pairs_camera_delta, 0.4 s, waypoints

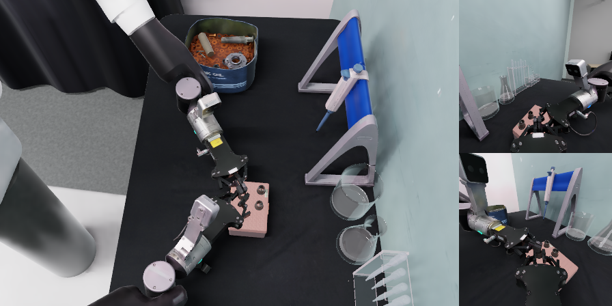R 25 96 882, 62 -60 51, 78 55 -30, 15. L 27 78 870, 48 83 -28, -87 43 -23, 3. Camera 888, 0 -48 -88

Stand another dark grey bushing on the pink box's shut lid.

R: position x=+0 y=+0 z=+0 rotation rx=+0.0 ry=+0.0 rz=+0.1 grip=-15 | L: position x=+0 y=+0 z=+0 rotation rx=+0.0 ry=+0.0 rz=+0.0 grip=+15
